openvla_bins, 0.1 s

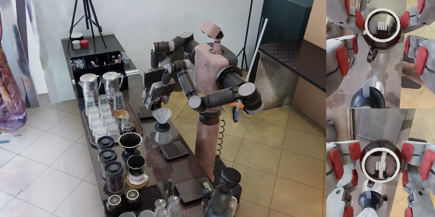R -63 -42 2037, -3 78 63, 91 -24 35, 72. L -45 -26 1995, -21 47 86, 90 -24 35, 106. Camera 1266, 0 -83 -56

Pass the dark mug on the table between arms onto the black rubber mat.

128 128 128 128 128 128 45 128 128 129 128 128 128 255
